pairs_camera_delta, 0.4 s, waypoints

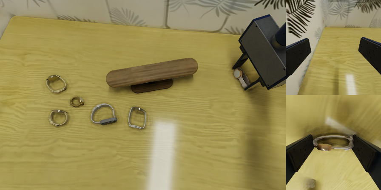R 304 -57 597, 2 33 94, 32 89 -32, 68. L -459 19 472, 10 -71 69, 99 5 -9, 86. Camera 561, -5 -39 -92

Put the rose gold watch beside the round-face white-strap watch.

R: position x=-1 y=-7 z=-23 rotation rx=+0.0 ry=+0.0 rz=+0.0 grip=-8 | L: position x=+1 y=+2 z=+1
